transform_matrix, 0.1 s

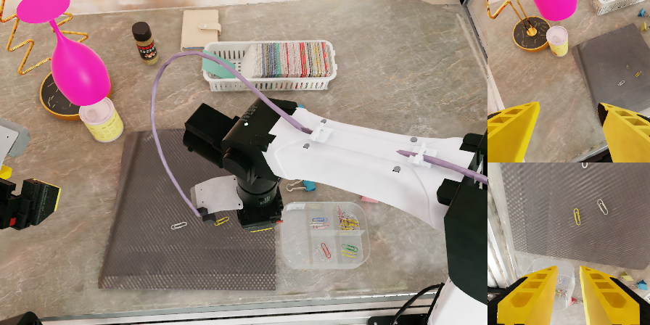R 205 -37 82, 1 -1 -100, 99 13 1, 29. L 235 304 166, 52 -25 -82, -42 -91 1, 79. Camera -21 -11 703, 45 -1 -89, -5 -100 -1
right matrix: -0.125 0.992 0.009 0.205 0.992 0.125 -0.006 -0.037 -0.007 0.008 -1.000 0.082; gripper: 0.029
left matrix: 0.744 -0.420 0.519 0.235 -0.340 -0.907 -0.247 0.304 0.575 0.007 -0.818 0.166; gripper: 0.079

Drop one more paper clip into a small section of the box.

right matrix: -0.150 0.989 -0.004 0.205 0.989 0.150 -0.012 0.033 -0.011 -0.006 -1.000 0.080; gripper: 0.024
left matrix: 0.745 -0.421 0.518 0.235 -0.340 -0.907 -0.248 0.304 0.574 0.008 -0.819 0.166; gripper: 0.080
